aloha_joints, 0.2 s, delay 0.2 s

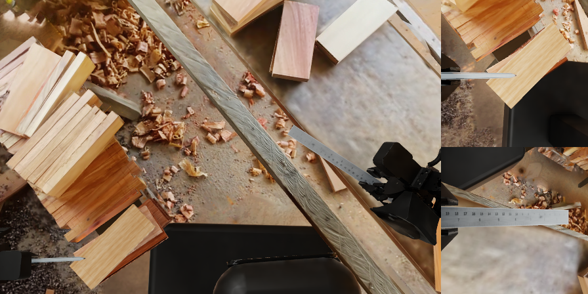R joints 95 -73 -77 -152 -71 52 6, 250 -268 27, 30 35 -89, 76 -65 0, 24. L joints -46 121 -87 -120 13 -17 -52, 165 452 -2, -3 -34 -94, -100 9 0, 8. Camera 169 54 991, 19 -2 -98, -11 -99 0
[-0.795, 2.114, -1.524, -2.090, 0.231, -0.298, -0.908, 0.07, 1.650, -1.270, -1.337, -2.653, -1.238, 0.913, 0.102, 0.23]

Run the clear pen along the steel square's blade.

[-0.795, 2.114, -1.524, -2.090, 0.231, -0.298, -0.908, 0.00, 1.663, -1.281, -1.317, -2.641, -1.217, 0.900, 0.096, 0.46]
